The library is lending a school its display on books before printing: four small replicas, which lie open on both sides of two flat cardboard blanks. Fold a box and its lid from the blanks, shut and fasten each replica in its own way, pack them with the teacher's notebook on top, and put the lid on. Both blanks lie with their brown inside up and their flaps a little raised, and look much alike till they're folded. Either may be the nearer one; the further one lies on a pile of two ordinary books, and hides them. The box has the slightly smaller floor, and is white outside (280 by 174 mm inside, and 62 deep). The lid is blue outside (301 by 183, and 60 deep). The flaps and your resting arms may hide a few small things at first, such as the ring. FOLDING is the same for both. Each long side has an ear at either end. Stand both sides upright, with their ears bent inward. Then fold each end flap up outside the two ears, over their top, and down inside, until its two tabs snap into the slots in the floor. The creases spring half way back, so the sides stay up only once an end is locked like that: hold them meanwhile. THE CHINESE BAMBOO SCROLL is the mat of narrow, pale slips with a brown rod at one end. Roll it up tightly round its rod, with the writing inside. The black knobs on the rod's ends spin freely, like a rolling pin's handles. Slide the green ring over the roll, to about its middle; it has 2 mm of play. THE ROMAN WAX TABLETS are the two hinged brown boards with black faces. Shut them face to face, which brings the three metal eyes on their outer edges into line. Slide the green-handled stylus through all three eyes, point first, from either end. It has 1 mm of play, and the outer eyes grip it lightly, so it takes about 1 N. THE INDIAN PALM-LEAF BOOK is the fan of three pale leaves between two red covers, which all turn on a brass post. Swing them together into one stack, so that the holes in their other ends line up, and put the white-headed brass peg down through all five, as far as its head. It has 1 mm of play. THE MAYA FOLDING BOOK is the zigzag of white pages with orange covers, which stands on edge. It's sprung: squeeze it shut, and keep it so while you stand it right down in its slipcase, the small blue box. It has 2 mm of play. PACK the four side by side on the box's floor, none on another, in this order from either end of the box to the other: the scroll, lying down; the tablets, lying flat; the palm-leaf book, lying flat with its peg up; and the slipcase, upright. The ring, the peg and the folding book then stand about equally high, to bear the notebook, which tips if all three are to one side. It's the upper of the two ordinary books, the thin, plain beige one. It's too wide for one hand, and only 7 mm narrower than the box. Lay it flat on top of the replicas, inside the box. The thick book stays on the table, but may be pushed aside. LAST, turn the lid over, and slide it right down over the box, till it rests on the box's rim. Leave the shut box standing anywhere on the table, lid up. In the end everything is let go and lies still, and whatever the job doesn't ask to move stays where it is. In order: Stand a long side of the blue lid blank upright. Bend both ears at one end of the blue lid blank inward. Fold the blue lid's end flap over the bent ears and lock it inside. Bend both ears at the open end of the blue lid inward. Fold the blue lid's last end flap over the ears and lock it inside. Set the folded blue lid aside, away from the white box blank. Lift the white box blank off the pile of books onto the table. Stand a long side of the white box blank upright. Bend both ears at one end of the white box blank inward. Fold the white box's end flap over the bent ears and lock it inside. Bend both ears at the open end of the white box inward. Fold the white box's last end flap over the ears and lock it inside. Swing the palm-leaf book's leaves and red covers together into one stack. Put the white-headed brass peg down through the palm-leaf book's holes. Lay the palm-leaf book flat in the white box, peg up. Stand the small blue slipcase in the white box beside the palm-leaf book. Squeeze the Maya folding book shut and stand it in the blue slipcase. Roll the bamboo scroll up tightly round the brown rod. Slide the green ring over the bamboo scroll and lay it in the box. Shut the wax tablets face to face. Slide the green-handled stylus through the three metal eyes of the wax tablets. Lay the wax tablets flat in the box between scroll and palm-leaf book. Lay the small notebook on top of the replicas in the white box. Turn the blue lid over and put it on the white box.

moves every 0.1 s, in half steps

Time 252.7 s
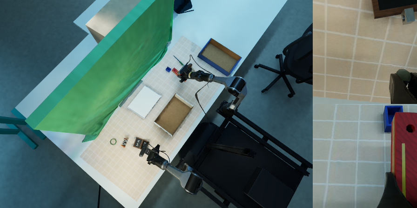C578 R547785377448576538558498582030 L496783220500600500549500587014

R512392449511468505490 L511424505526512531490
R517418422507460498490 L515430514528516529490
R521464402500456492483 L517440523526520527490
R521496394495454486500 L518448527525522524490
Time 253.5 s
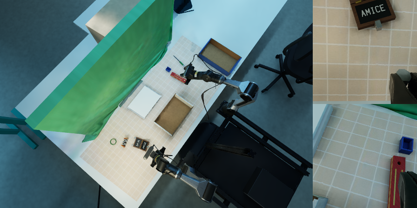C578 R547765366435570532538493592000 L499770222484597516558496581014

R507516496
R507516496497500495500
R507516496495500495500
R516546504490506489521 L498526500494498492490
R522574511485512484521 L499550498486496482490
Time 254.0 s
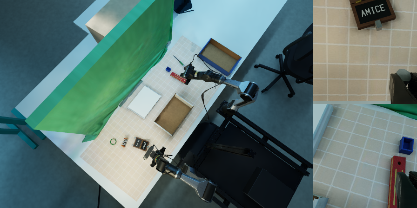C578 R547766366436570531538494592013 L499771222485598515558496582014

R524578512483514484514 L499554498486496480490
R527592517482516479522 L499564496483494477490
R528596519480516479521 L499570496481494475490
R527586517484514482512 L500562498482494479490
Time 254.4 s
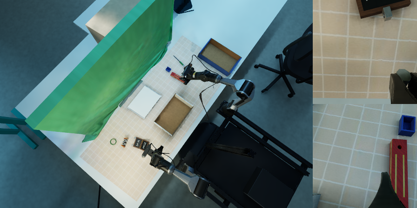C578 R550777368444577530545498589040 L500780221498600506555496584014

R527588517482516481522 L499562498482494479490
R529592517482516479521 L497566497481494477490
R525582514484514482511 L496558499484494480490
R511576515489510487500 L496564499483494477490
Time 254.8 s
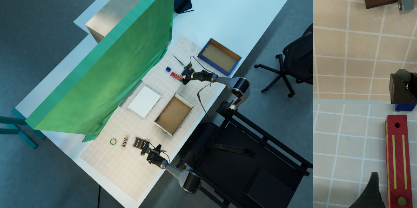C578 R553789371453584528552501585061 L500790220510599497552497586014

R494568515494504492500 L496566499481494477490
R490556516 L496558499484494482490
R486550515 L498540500490496489490
R486544515 L500524500495498497490
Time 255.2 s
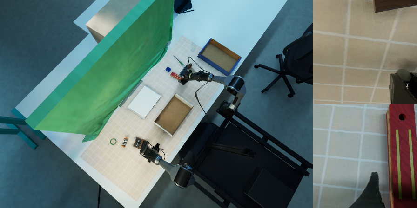C578 R552797372455585527553501585061 L500797220520598491549498587014

R486540515 L498518501
R487538511 L498516501
R492530508 L500516500
R492528506 L500520500
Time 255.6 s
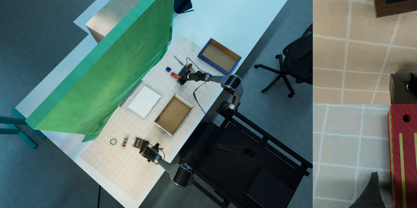C578 R550801374455585527553501585061 L499798220519598491549499587014

R492526506 L502524500
R493522504 L504524499
R497518503 L507520498
R500514502 L507516496
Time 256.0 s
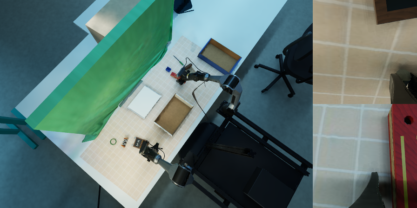C578 R549803375455585527553501585061 L498799220518598491549499587014

R500514500500500498484 L507514496497500497514
R500514500500500498484 L507514496497500497507
R500514498499500498490 L507512496497500497505
R502512499 L507510498
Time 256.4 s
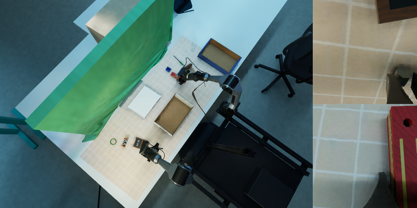C578 R549803375455585528553501585046 L499801220519598490549499587022

R503512497 L504506499
R503512495 L502504499
R503510495
R505510495499500498482 L500504500
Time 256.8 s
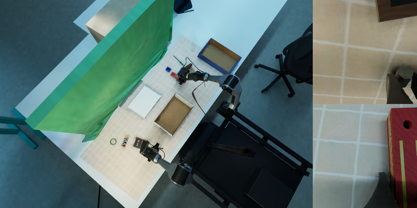C578 R548803376455585528553501585041 L499801220520598490549499587022

R505510495499500498482 L500506500
R505510495497500497464 L502510499
R506508493497500497471 L502510499
R506508493497500497471 L502506499
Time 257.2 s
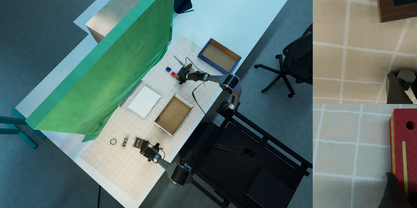C578 R548803376454584528553500585030 L499803220520597490549500587022

R506508493497500497471 L500504500
R505508495 L500502500500500500479
R505508495 L500500500500500500479
R505506497 L500500500500500500486
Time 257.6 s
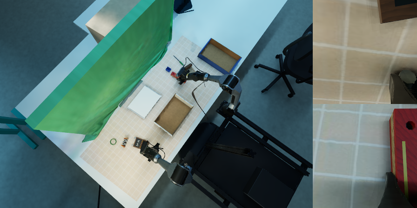C578 R548803376454584528553500585030 L499803220520598490549500587014

R505506497 L500500500500500500486
R503506497 L500500500500500500486
R503506495
R503504495
R503504497
R503504497
R503504497
R503504497
R503504497
R503504497
R502504499
R502504499
R503504497
R503504497
R502502499
R502502499
R502502499
R502480499 L500478500
R503458497 L500454500
R503438497 L500434500
R498420500 L495422503
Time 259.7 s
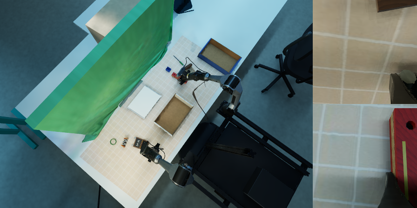C578 R551802373459588524554502584030 L500798219521597489549499587015

R490398506507500506490 L495428503504500507490
R481384512512500511490 L495440503506500510490
R473374520517500516490 L496452501507500512490
R461370526522498522490 L495458503507500512490
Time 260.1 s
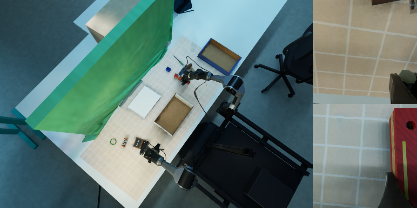C578 R555796370466592519555503584030 L500790220516598491549499587015

R460376528523498524490 L495464503505500512490
R460394529521498524490 L498466501506500510490
R462410530521498524490 L498466500506500510490
R462416532521498524490 L500468500506500510490
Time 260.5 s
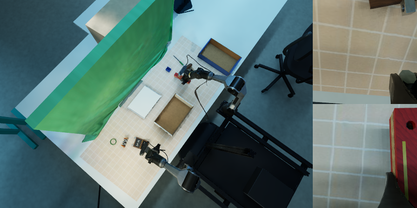C578 R554792369466592519554503584030 L499787220511599494549500587015

R462418532521500524490 L500470500506500510490
R462420532521500524490 L500472498504500507490
R462420532521498524490 L502472499504500507490
R464430528520498521490 L502474499504500507490
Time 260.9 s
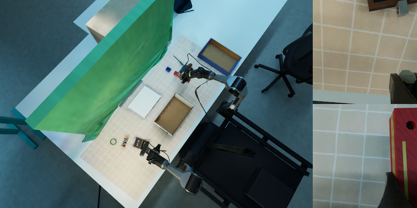C578 R552786372461589523554502584030 L498783220506600497549500587015

R474454521513498513490 L502480499
R487478511506500508490 L503486497
R495496503 L503490497
L503492497
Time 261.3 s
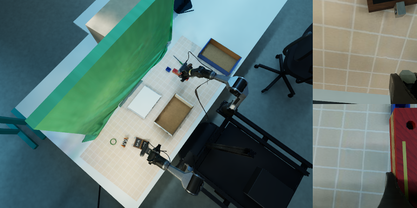C578 R549782374456586527554501584030 L498782220505600498549500587015

L503492497
L503490497
L502492499
L502496499
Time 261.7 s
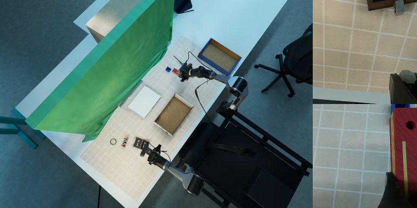C578 R549782374456586527554501584030 L499781220505600498549500587015

hold
hold
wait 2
R502468482505494505490 L500474502512504511490
R505434464508488510490 L499448504524508520490
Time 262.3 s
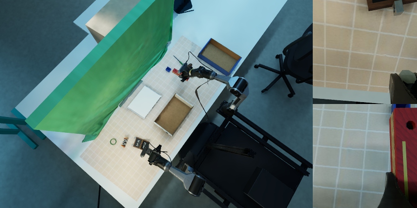C578 R549780372455585527553501585030 L499779220501600500550499586015

R504434439506474510490 L501434513530514528490
R504452423502464507490 L505434524532518528490
R506482433498470501490 L505456524523516522490
R508500426496468499490 L509462533522520520490
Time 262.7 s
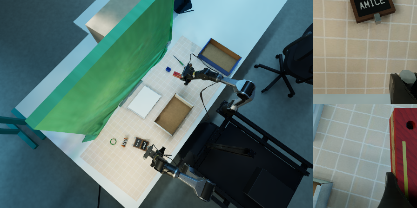C578 R550771363447582522538500592030 L501769222489598515558494581015

R509504420494464499490 L513462542522526520490
R508502434496470499490 L510470535519522517490
R507502430496468501490 L516470545519526517490
R507502421495464503490 L520470554519532517490
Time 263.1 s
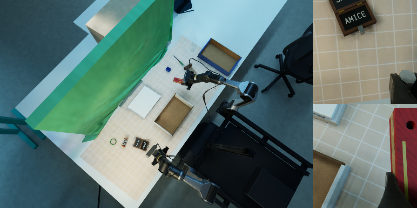C578 R551771352443582512521501598030 L503764226484595525569493572015

R505504435496470501490 L515476547516526512490
R505504427493466502490 L518478552518530512490
R507502419495464505490 L523476557518534512490
R508502434495470505490 L517480549516528512490
